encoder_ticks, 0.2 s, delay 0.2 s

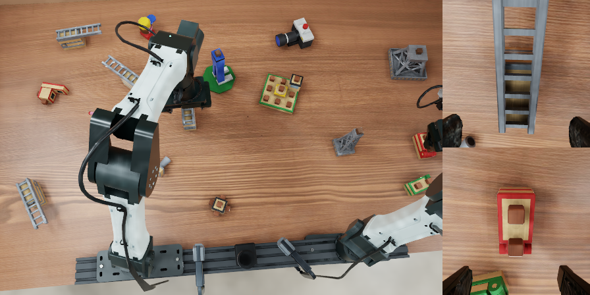R joints -46 102 78 -64 1 -49, 226 -491 82, 1 -1 -100, 4 -100 1, 62. L joints -19 119 96 -69 2 -21, 365 121 84, -3 1 -100, 5 -100 -1, 68. Camera -4 50 883, 31 -1 -95, -7 -100 -1
1528,3208,2931,1325,2059,1490,62,1827,3399,3135,1264,2066,1805,68

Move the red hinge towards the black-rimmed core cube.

1525,3222,2928,1329,2062,1485,61,1826,3389,3142,1259,2067,1804,68
